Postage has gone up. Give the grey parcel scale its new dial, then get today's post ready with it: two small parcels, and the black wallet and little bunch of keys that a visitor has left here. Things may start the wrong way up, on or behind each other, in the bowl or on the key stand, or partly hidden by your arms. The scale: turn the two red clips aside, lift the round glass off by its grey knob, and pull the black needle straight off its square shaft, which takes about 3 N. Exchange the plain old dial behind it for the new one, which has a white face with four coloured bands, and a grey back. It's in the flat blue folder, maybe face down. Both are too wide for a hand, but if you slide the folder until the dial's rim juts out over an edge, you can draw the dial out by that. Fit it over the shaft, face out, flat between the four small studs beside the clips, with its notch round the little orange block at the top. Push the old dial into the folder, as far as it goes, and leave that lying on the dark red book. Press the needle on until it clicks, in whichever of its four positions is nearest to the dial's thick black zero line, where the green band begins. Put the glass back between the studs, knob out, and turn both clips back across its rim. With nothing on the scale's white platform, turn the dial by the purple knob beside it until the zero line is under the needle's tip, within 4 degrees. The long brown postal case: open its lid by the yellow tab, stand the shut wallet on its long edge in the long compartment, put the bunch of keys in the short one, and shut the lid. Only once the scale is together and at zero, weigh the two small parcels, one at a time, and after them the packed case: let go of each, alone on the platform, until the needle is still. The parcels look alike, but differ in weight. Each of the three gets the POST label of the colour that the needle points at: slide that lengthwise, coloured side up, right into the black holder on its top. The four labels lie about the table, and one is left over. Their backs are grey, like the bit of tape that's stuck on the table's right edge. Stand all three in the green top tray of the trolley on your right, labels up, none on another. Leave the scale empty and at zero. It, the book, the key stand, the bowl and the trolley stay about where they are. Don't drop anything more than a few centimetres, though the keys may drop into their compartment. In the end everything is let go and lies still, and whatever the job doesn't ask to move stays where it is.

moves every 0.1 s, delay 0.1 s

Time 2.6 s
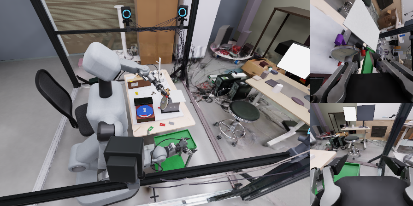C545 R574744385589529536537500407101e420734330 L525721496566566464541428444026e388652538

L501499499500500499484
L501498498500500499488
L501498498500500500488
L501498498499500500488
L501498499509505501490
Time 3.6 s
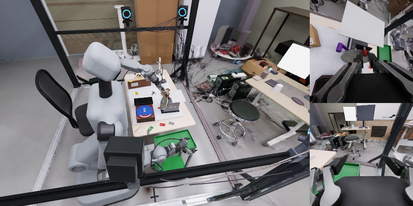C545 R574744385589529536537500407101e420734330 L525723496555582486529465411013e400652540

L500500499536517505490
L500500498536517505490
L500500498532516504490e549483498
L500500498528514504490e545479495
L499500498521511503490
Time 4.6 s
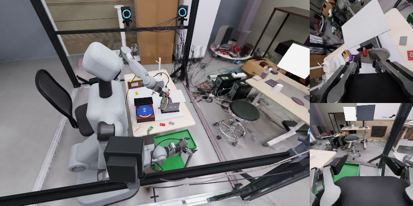C545 R574744385589529536537500407101e420734330 L525723496550580534493543410023e433643540

hold
hold
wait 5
L490493494501499502500
L480486489503498504500
L473507484507498512500e542471484
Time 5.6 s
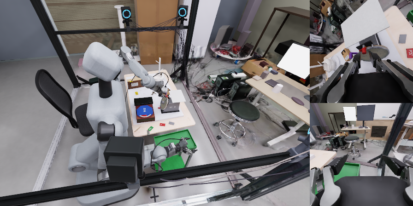C545 R574744385589529536537500407101e420734330 L523723496548580535492543410025e433642540

L467533484511498519500e568467471
L468550492513498519500
L473555496512499514500
L480555498510499510500e559506464
L488550500510500506500e555508461
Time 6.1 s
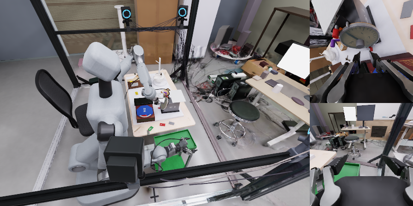C545 R574744385589529536537500407101e420734330 L509738489526583549484554418025e460635528

L497536503509500502500
L498527503506500501500
L500514502503500500500e517500482
L500505501e511493487
L502499501
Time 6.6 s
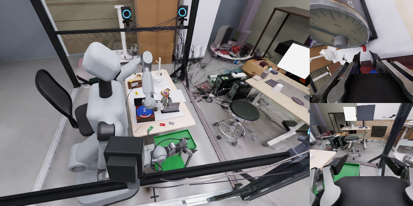C545 R574744385589529536537500407101e420734330 L506755489522578558481562424025e478639514

hold
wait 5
L501508505499500500500
L503516509497500499500
L502517511497500499500e501491496
L501515510498500499500e506485490
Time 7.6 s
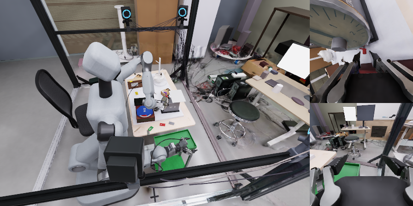C545 R574744385589529536537500407101e420734330 L507758491524579557481561423025e478638514

L504505508500501498475
L501501504500500499475
L501499500500500500485
L500500498499500500488
L500500498499500500488
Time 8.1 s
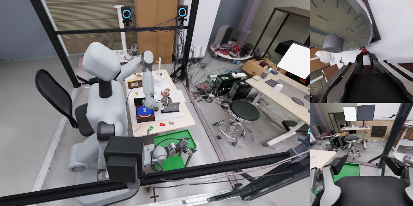C545 R574744385589529536537500407101e420734330 L507761493525579556482561423013e477634514

L500500499499500500488
L500500498490496499490
L500500498481491498490
L501499498472487497490e436484547
L501499498466484496490e419492550
L502498499464483496490
L502498500464483496490
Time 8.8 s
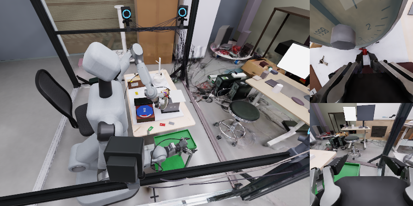C545 R574744385589529536537500407101e420734330 L507761492520594528498529404013e456630529

L502498501465483496490
L502497502465483496490
L502497503469485497490
L502497504474487497490
L502498503481490497490
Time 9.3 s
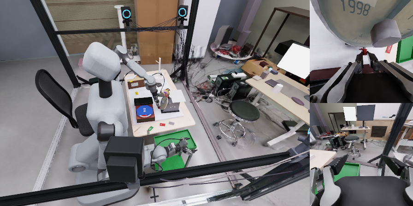C545 R574744385589529536537500407101e420734330 L508760492526592470527463411013e417641541

L502499502486492498490e489503500
L503498501493496499514e498497500
L502498502498499499512
L502498501500500499510
hold
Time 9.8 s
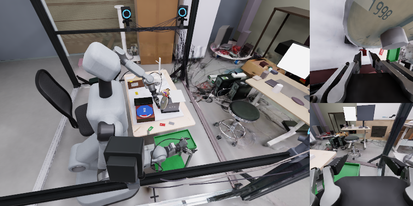C545 R574744385589529536537500407101e420734330 L508760492532585458534449421022e411643542

hold
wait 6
L497489505501500499500
L493478509502499498500
L497467501510495488509
L501462490517492478509
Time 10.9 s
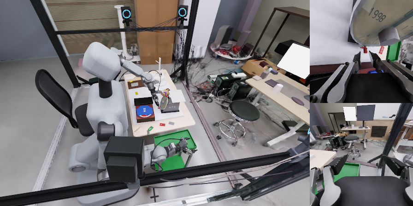C545 R574744385589529536537500407101e420734330 L506756496535586464534452419025e401648540

L505457479517496473514
L508457484519499472509
L509467495520502473513
L507476496519505475509
L503494498520503478508
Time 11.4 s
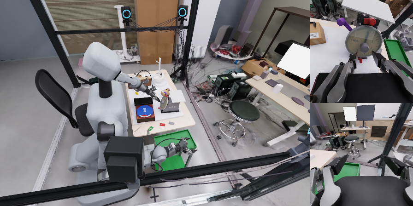C545 R574744385589529536537500407101e420734330 L511737496575566496519473406043e371669528

L500506495520500479500
L502519492514500487500
L509526493509500493500
L515518500505499496500e522522507
L514514500e511522499
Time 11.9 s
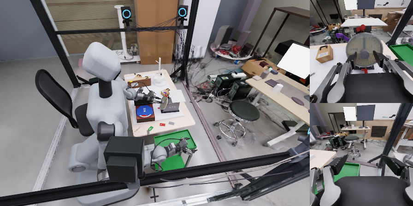C545 R574744385589529536537500407101e420734330 L515739495591541511514495401049e374672529

L510505502500500500460
L504502502500500500460
L500501501500500501462
L500501501500500501471
L500501500501501501471
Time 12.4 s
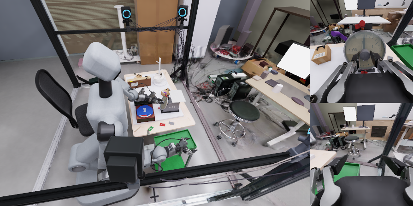C545 R574744385589529536537500407101e420734330 L518741495591540511515495401030e377677529

L500502500501501500471
L500502500
L499502500
L499501501
L500501501
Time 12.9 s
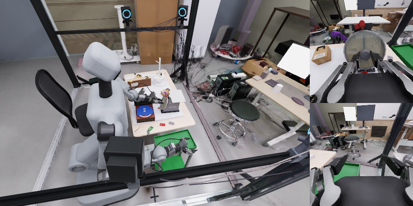C545 R574744385589529536537500407101e420734330 L518741495591540511514495401030e377677529

L500502500
hold
hold
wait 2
L490497499
L481493498
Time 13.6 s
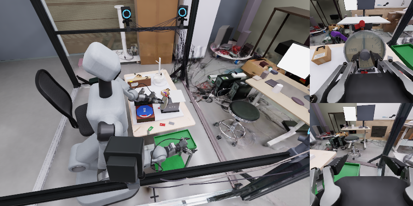C545 R574744385589529536537500407101e420734330 L517741495591540511514496401030e376675529

L474482500499503502490
L472474503499506502490
L469463514500513506490e419472448
L463457530502516510490e411475431
L455463550509517517490e430470438
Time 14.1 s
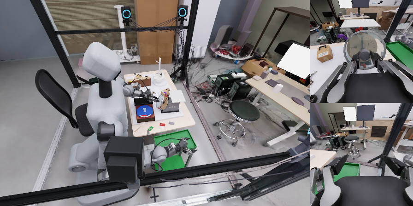C545 R574744385589529536537500407101e420734330 L507733495589545500503493400030e364660524

L447473559514517523490e454468454
L445488564518513526490e477470474
L450498563520510525490
L459508554518508522490
L464514550517507520490
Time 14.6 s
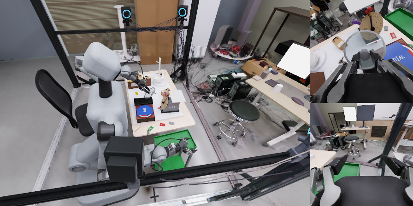C545 R574744385589529536537500407101e420734330 L482728518563577495477512403030e348649510

L468518549515507518490
L471521550514507516490e511497512
L478525553511507515490e517506519
L486527552507508513490
L496532552503510515490
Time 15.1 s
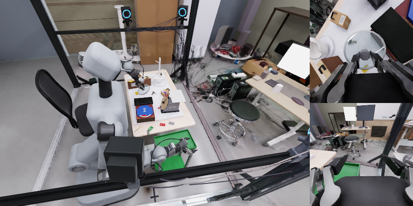C545 R574744385589529536537500407101e420734330 L468738540539592508460525412030e353644515

L500537552500510519490e554513543
L508537546497510521490e566521544
L512537541495509521490
L510532528497506514490
L504529518499502508490
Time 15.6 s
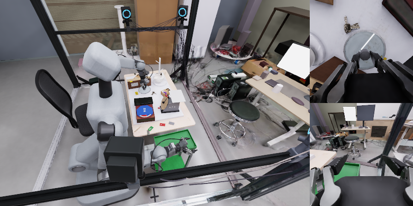C545 R574744385589529536537500407101e420734330 L470757563507600500437505423030e383650536

L497521507499501504490
L500514502
L500506501500500500519
L500503499500500500519
L501501499500500500516
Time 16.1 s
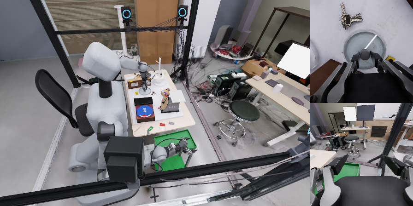C545 R574744385589529536537500407101e420734330 L470764566502600500435501424037e391651539

L500500499500500500505
hold
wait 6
L501487497
L501474495499499498500
L506465477498497488500
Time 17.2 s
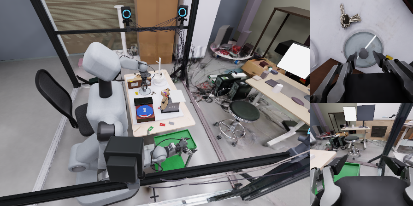C545 R574744385589529536537500407101e420734330 L469762565501600499436500423047e388651537

L506464460498495480500
L508468446497495477495e434507466
L513472442496495476495e439516462
L520477439495494475494
L522479441495494475500
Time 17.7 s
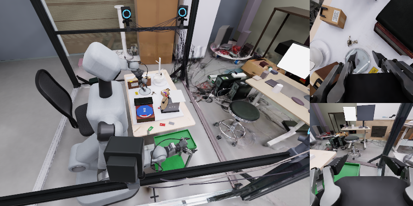C545 R574744385589529536537500407101e420734330 L474746546537593498448519416043e362653524

L527483440495494475495
L529487441495493475500
L533491441495494476495
L535494442494494477500
L538498445494494477500
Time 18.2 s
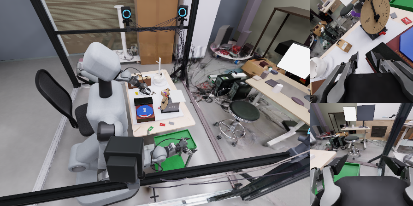C545 R574744385589529536537500407101e420734330 L489738520574567500472532410036e347663508

L539502447494494478500
L541508450494494481500
L543510453495495483500
L539512466496498488500
L535514478497499493500
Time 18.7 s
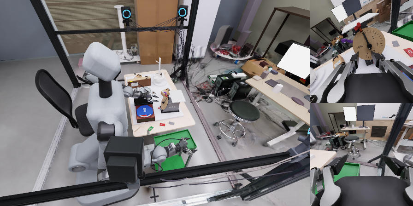C545 R574744385589529536537500407101e420734330 L507738500592539507494533406035e354679510

L528509493499499496500
L520508498
L510504501500500500465
L504503500500500500465
L501501500500501500476
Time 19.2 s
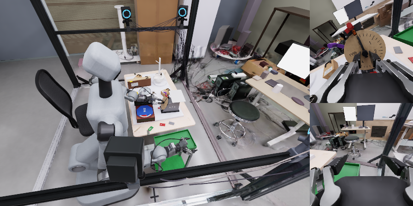C545 R574744385589529536537500407101e420734330 L519742495594533507497530405021e363693511

L501501500500501500482
L500501500500500500482
L500501500500500500482
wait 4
L494498499
L488495498
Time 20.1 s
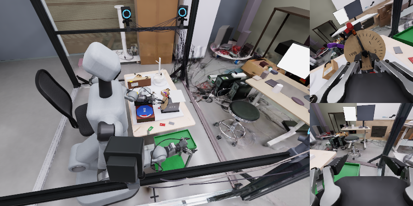C545 R574744385589529536537500407101e420734330 L519742495594533507497530405019e362692511

L480492503497498506490
L475491508494496511490
L471491521490494519490
L466497533487491527490
L481504540490486527490
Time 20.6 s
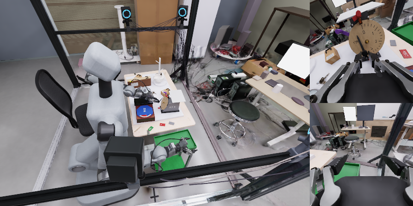C545 R574744385589529536537500407101e420734330 L508743499586551508498518402019e356683511

L497513538493483527490
L511523527494485528490e596451582
L512534522495487534490e618445578
L498537522494493536490e608430558
L491526527497495531490e583434538
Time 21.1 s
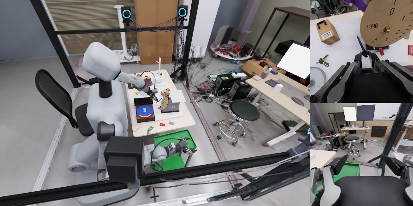C545 R574744385589529536537500407101e420734330 L506752508552585509514502401019e381674532

L476529539498493533490e578421530
L472520546497496534490e583392523
L470515552499495531490e570396517
L466520560499494531490e569393512
L461526564498494532490e571391508
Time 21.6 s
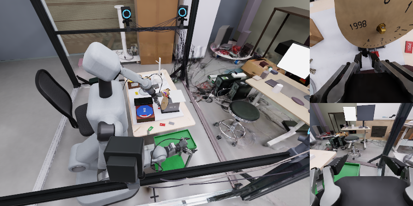C545 R574744385589529536537500407101e420734330 L510760501538592501507498400019e402667540

L460525568500493529490e564394504
L460522576503492525490e556397501
L464513584506490521516e543404499
L469506587508489517516e531415498
L470503584509489514514e520427496
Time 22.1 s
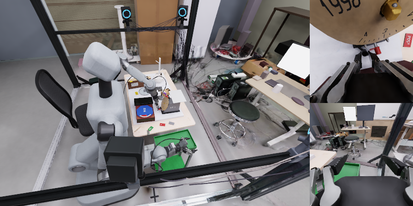C545 R574744385589529536537500407101e420734330 L506767497522597492503492400024e416656542

L478497576509490509500e510442496
L482496560507492506500e502461496
L489497535505496503500e499480498
L498498509
hold
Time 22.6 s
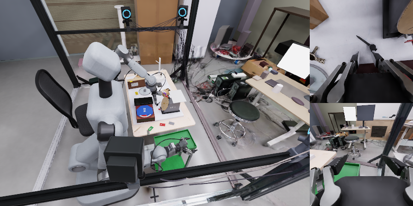C545 R574744385589529536537500407101e420734330 L500767517512599502512500401033e420639541

hold
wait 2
L504487501498502497500
L508474502496504494500
L523475507491512483514
L533481513488520475514
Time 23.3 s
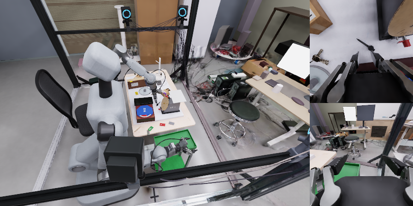C545 R574744385589529536537500407101e420734330 L503761517520598496505495400035e415639541

L521485514485523476521
L514481513485527477513
L501479504486531479519
L490479498489533482513
L479483485494533485520
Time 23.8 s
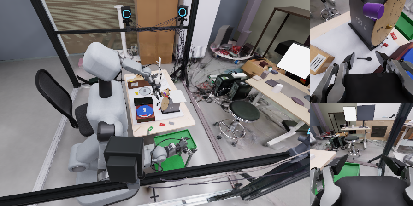C545 R574744385589529536537500407101e420734330 L511750517545578456452479415063e398648540

L473486473498533486514
L464492460502533489521
L459496455507532490515
L454498454512529493515
L452501458516525496508
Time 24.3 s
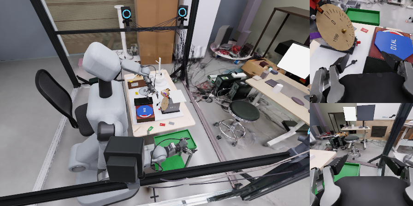C545 R574744385589529536537500407101e420734330 L493747501525574437409495458092e394652539

L456501470515518499500e467520487
L457503481515513503500e476503490
L463507491512509505500
L473504491508507503500
L487502497504503501500
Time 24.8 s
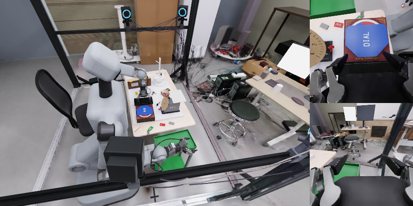C545 R574744385589529536537500407101e420734330 L473750491509587452402500482097e380661534

L495500497
hold
hold
hold
R486502510506498504491 L501508501
R473504520512495509491 L503516502
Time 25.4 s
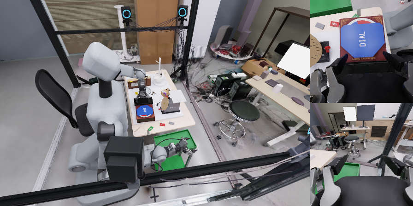C545 R574744385589529536537500407101e420734330 L470750491507589455401500485097e378662533

R458507530517493513481e480491488 L502517499499499500500
R452506534520492515486e478488483 L501513494
R446509539521491517478 L500507489500493501500
R446508539522491517484 L500502486500488501500
R447507538522492517477e477487490 L499500482499487500500
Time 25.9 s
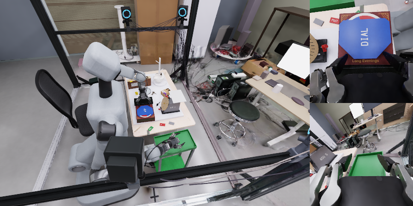C545 R553747401576534556543538418077e410731328 L472756489509589455402500480098e380660534

R448508535522493517484e482485483 L500499483499488499500e486501493
R446509537521492517478 L500499482500488500500e487499493
R445510538522492517485 L498500483500487501500
R446510538522492518478e487489491 L499499482499488500500
R445511537521492518484e493489484 L499499484499489500500
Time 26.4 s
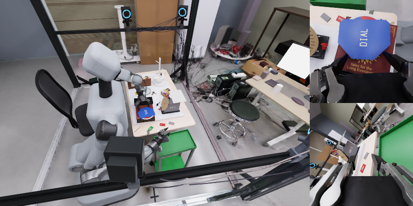C545 R524750422555524580533581453042e399725326 L472756481521589459411500455098e372663530

R445511537520492518486 L500493487500494500500e495496498
R444510538521492519493 L501486490e500493501
R451508535519493518500e501497493 L506491489
R457508530516494516500e508499487 L509498485
R467507523511494511500 L505504488
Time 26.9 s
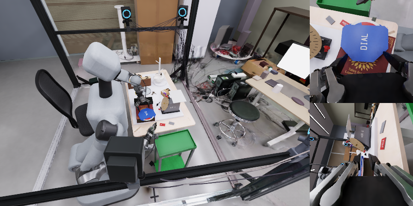C545 R499752440540506592508599489026e396722323 L474753475524589461415500448098e371662530

R477505517508496508500 L501506494
R490502508504498504500e508502493 L500505498e507493504
R496501503e509501491 L501502500e505494503
hold
hold
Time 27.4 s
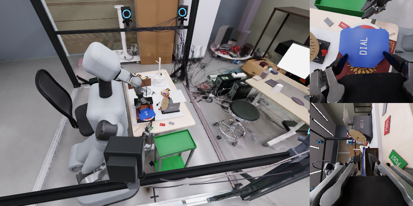C545 R491753445535501594499600499025e399722319 L475754472524589460414500449098e376660532

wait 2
R493503510501497501500 L500502501
R486505520501494501500 L500503501
R487503520501495500500e521507492 L499502500
R492500515e521505489 L499502500
R494501508500498500474 L499502500
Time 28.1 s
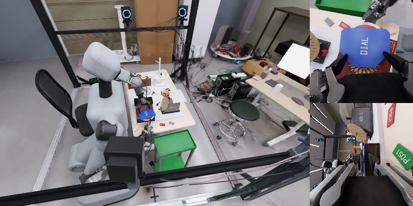C545 R487755451530500595499600500025e403724319 L475755473524589461414500449098e376660533

R496500504500499501474 L498502501
R499501500500499500484 L498502501
R499503500 L498502501
R499503500 L498502501
R499502500 L498502501
